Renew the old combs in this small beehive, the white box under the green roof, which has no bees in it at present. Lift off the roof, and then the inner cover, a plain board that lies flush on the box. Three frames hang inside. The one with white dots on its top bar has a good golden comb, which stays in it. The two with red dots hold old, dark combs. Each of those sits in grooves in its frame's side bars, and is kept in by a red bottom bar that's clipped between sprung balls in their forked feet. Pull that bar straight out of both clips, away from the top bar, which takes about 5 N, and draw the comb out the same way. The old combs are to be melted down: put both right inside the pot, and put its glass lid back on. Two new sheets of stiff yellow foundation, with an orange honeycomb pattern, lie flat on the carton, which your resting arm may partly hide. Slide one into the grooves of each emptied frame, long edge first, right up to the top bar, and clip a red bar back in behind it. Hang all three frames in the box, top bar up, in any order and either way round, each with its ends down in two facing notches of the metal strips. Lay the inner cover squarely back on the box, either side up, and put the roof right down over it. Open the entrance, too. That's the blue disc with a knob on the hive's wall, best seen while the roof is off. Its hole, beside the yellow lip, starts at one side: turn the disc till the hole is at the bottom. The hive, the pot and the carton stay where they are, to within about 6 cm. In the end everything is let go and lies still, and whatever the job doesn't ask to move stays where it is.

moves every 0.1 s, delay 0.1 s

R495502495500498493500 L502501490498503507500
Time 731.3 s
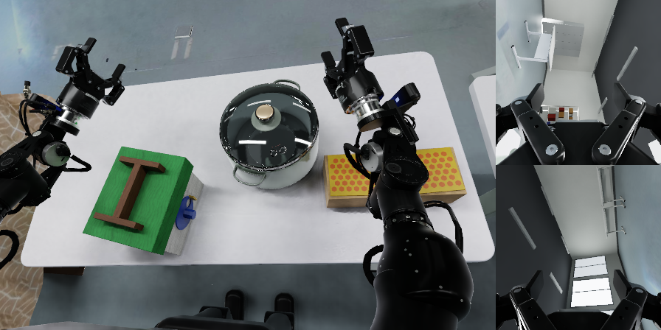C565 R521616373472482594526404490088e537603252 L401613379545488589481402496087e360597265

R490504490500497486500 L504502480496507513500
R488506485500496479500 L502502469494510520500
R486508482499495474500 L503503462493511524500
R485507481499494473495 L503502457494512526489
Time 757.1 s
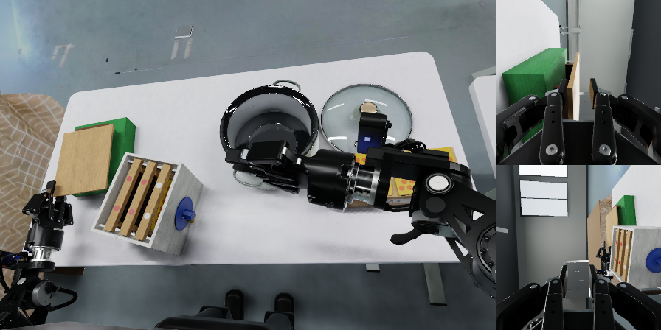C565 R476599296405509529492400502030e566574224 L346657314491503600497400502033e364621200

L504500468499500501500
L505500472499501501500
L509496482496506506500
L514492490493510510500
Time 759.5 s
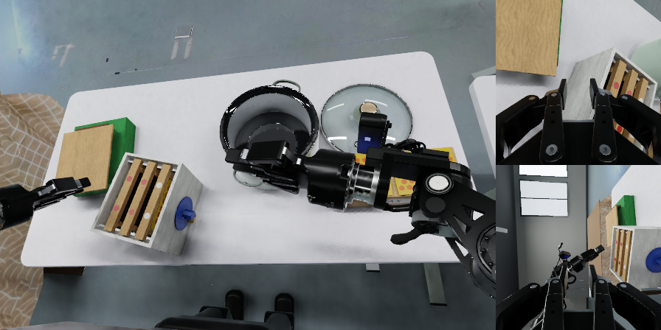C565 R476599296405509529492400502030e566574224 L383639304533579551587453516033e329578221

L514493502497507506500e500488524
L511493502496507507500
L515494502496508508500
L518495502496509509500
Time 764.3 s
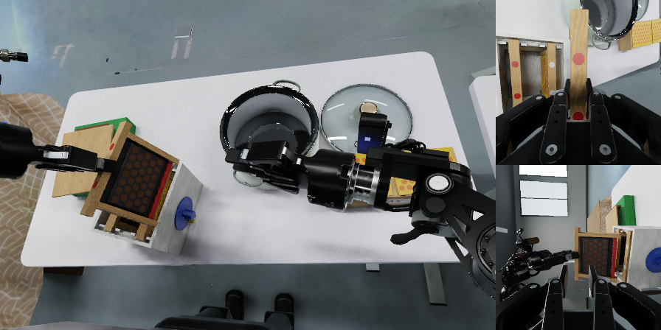C565 R476599296405509529492400502030e566574224 L423605297557581513582445483021e351528247

L514499501494498473490
L511500501495498473490
L507502501496497479490
L504502500496498485490
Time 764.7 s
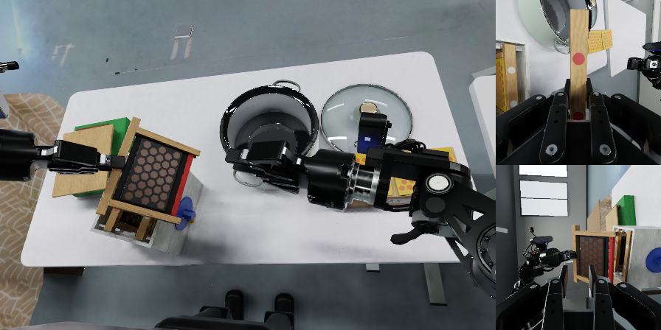C565 R476599296405509529492400502030e566574224 L428604297582556510557419489021e344538249

L505500500497499486490
L505501501497499486490
L505502500497499487490
L506502500497499487490
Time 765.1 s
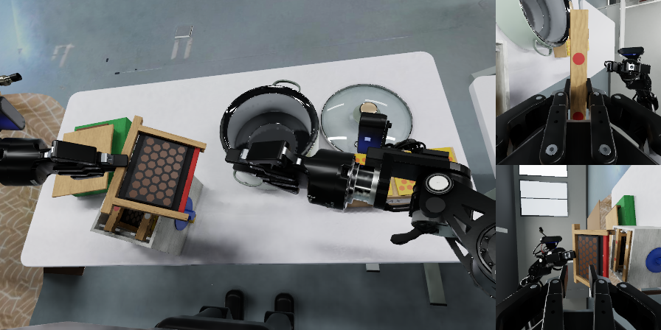C565 R476599296405509529492400502030e566574224 L431603297591539509540409493021e342544252

L506501499497499487490e495522507
L506502499497499487490e494526506
L505501500496499487490
L505502500496499488490
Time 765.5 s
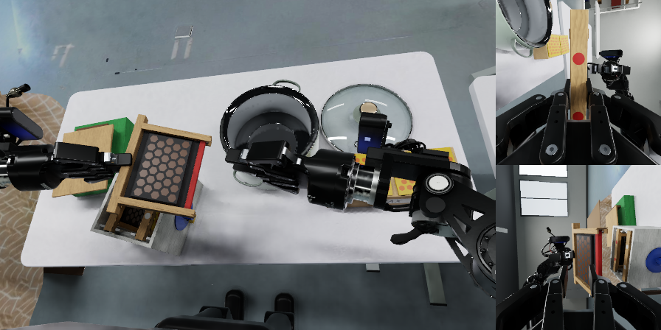C565 R476599296405509529492400502030e566574224 L433603297597522509522403497021e341552254

L506501500497499488490
L505501499497500488490e491538497
L505501499496499486490
L506502500496498485490
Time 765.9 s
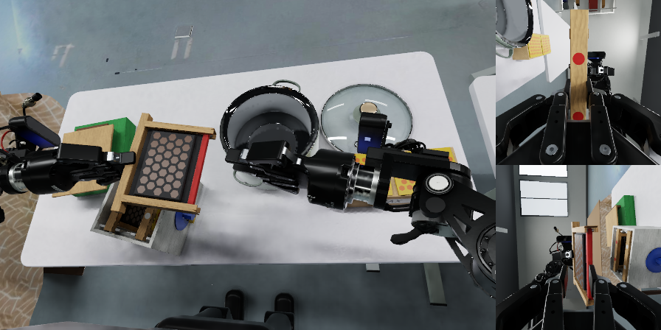C565 R476599296405509529492400502030e566574224 L436602298599504509505400500021e340564255

L505502499496499487490
L503502499496500490490
L502502499498500495490
hold
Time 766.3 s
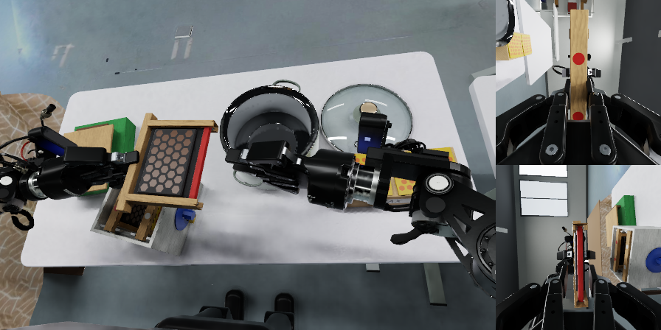C565 R476599296405509529492400502030e566574225 L437602298599491510491400504021e339577253

hold
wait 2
R488503500501500502500
R475506499502499504500
R471505497501498504500
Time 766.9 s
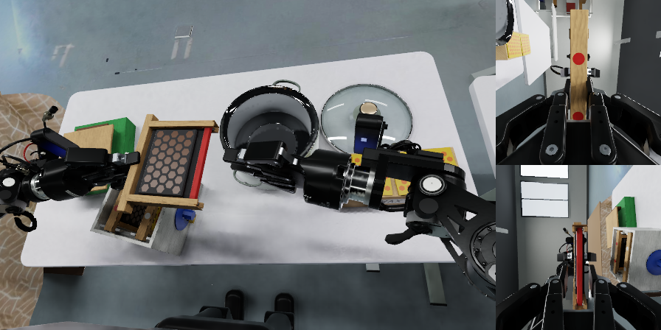C565 R472600297405506530493400500030e565576226 L437602298599491510491400504021e339578253

R475504498
R480502500
R483500500
R490499500
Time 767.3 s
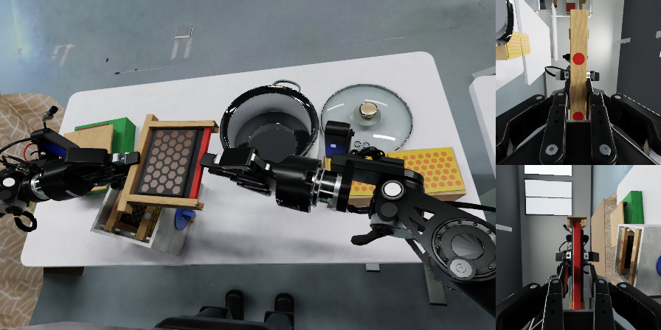C565 R464602297404505529495400500030e564580230 L437602298599491510491400504021e339578253

R496499499
R499499500500500501469
R499499500500500501469
R500499500500500500481
